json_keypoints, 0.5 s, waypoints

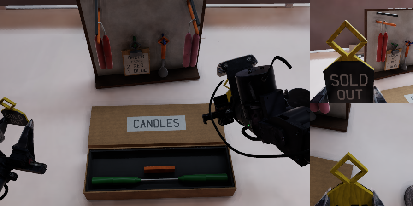R 418 -162 150, 74 7 -67, 21 -97 14, 43. L 309 266 219, 99 -16 0, -16 -99 0, 44. Camera 4 -1 721, 58 2 -82, 2 -100 -1
{"right": {"points": [328.9, -170.5, 229.8, 411.3, -132.0, 145.4, 424.8, -192.8, 154.2]}, "left": {"points": [190.6, 285.2, 219.1, 303.7, 234.2, 218.7, 314.2, 296.9, 218.6]}}

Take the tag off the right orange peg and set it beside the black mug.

{"right": {"points": [346.9, -229.7, 198.6, 364.0, -219.6, 79.9, 367.8, -239.2, 80.4]}, "left": {"points": [190.6, 285.2, 219.5, 307.3, 255.7, 218.9, 310.6, 275.4, 218.9]}}
